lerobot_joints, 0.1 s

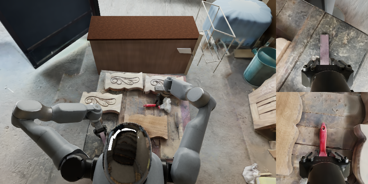R joints 33 71 -116 62 60 -4 -50, 571 -161 15, -3 24 -97, 99 10 -1, 25. L joints 142 33 -70 -117 0 -5 55, 280 223 13, -18 -10 -98, -50 87 0, 30. Camera -118 -22 1235, 55 1 -83, 6 -100 3
{"right_j1.pos": 33.1, "right_j2.pos": 71.2, "right_j3.pos": -115.8, "right_j4.pos": 61.8, "right_j5.pos": 60.5, "right_j6.pos": -4.2, "right_j7.pos": -49.7, "right_grip.pos": 24, "left_j1.pos": 142.1, "left_j2.pos": 32.8, "left_j3.pos": -69.8, "left_j4.pos": -117.1, "left_j5.pos": -0.1, "left_j6.pos": -5.0, "left_j7.pos": 55.0, "left_grip.pos": 30}

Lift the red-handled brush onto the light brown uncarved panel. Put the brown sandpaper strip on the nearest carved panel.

{"right_j1.pos": 35.7, "right_j2.pos": 70.6, "right_j3.pos": -115.6, "right_j4.pos": 63.4, "right_j5.pos": 60.7, "right_j6.pos": -5.0, "right_j7.pos": -50.8, "right_grip.pos": 5, "left_j1.pos": 139.0, "left_j2.pos": 31.3, "left_j3.pos": -70.3, "left_j4.pos": -118.9, "left_j5.pos": -1.6, "left_j6.pos": -5.6, "left_j7.pos": 57.6, "left_grip.pos": 23}
